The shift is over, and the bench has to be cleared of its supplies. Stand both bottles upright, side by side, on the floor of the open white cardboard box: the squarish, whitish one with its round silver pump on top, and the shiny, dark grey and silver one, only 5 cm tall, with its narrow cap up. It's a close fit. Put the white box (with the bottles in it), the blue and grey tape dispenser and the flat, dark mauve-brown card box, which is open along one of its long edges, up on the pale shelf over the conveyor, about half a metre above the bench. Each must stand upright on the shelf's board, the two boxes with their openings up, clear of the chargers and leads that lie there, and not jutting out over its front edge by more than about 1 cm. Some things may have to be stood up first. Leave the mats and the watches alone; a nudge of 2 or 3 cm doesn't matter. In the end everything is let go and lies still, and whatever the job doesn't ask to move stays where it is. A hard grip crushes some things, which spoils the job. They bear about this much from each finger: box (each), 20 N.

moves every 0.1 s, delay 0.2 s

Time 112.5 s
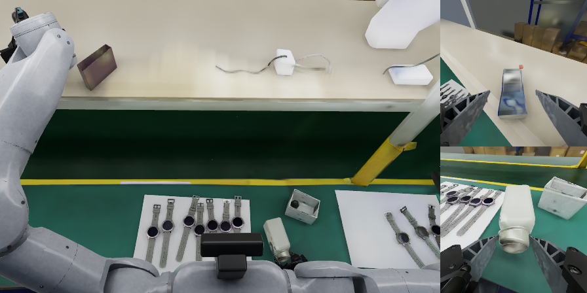C556 R570776327479564574596501527052e636676280 L394635409445556562574499567082e419622295

hold
R502497504503496496490
R504495507505492493490
R509493510508489489490
R511490512511485486490
R514487515513482483490
R515485517514481481490
R516483518515480480490
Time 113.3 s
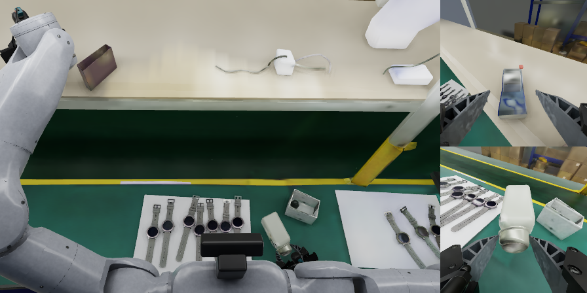C556 R571771332473556578587480545052e636672280 L394635409445556562574499567082e419622295

R516482518515480480490
R517481519515480480490
R517480519516480480490
R517479520516481480490
R516480519515481481490
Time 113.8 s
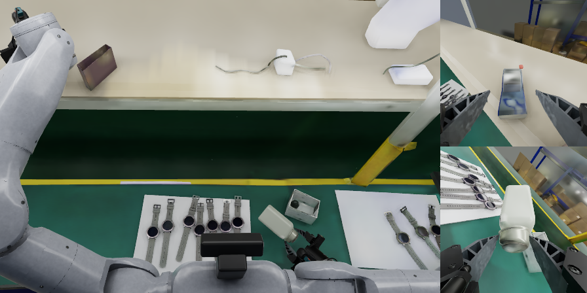C556 R576761341458544579552440561052e636662277 L394635409445556562574499567082e419622295

R516478520516480481490
R516478520516480480490
R515478520516481480490
R515478519516481481490
R514479519516480481490
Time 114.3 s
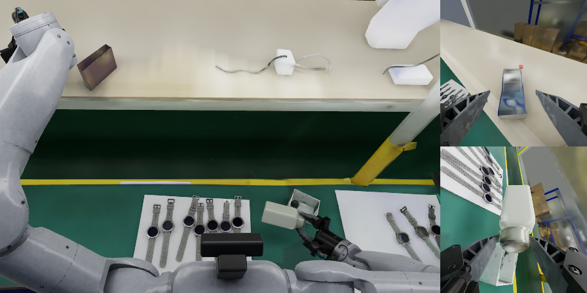C556 R581749350441538571500412547052e635654274 L394635409445556562574499567082e419622295

R514480520516481481490
R514480520516481481490
R513481519516480481490
R512481519516480482490
R511483519516481482490
